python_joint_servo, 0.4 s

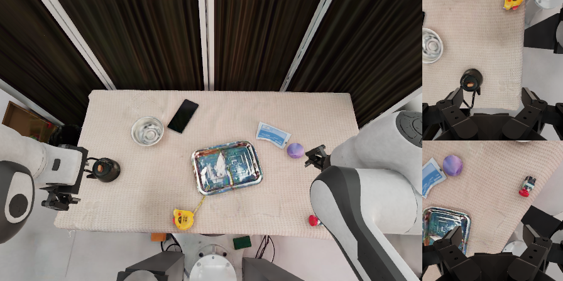R joints 5 -31 -5 -152 -3 120 17, 366 -251 283, -1 0 -100, -86 -50 0, 85. L joints 8 -43 12 -154 9 113 57, 306 374 320, 2 1 -100, -100 -3 -2, 85. Camera 217 30 897, 37 3 -93, 8 -100 0
right.servo_j([0.093, -0.549, -0.094, -2.648, -0.056, 2.099, 0.302])
right.gripper.move(0.085)
left.servo_j([0.145, -0.750, 0.209, -2.687, 0.155, 1.968, 0.995])
left.gripper.move(0.085)

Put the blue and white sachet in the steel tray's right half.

right.servo_j([0.211, -0.257, -0.212, -2.511, -0.092, 2.245, -0.316])
left.servo_j([0.214, -0.731, 0.332, -2.658, 0.235, 1.943, 1.146])
